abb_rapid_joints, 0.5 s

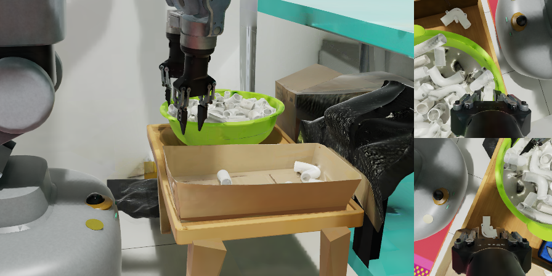R joints 46 76 -112 104 58 -25 -21, 346 -26 107, -6 13 -99, 91 41 0, 40. L joints -53 -63 127 -108 -54 20 23, 336 184 93, -9 -5 -100, -96 27 7, 28. Camera 186 -1129 477, 16 93 -33, 98 -17 0
T_ROB_R: MoveAbsJ [46.3,76.3,-112.2,103.9,58.2,-25.0,-21.1], vmax, fine, tool0;
T_ROB_R: g_MoveTo 39.9;
T_ROB_L: MoveAbsJ [-52.8,-63.4,126.8,-107.9,-53.9,20.0,22.6], vmax, fine, tool0;
T_ROB_L: g_MoveTo 27.6;

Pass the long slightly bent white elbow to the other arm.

T_ROB_R: MoveAbsJ [41.6,77.4,-112.3,100.7,56.7,-25.3,-19.4], vmax, fine, tool0;
T_ROB_R: g_MoveTo 40.7;
T_ROB_L: MoveAbsJ [-50.9,-64.1,126.6,-107.1,-54.1,20.2,21.7], vmax, fine, tool0;
T_ROB_L: g_MoveTo 28.1;
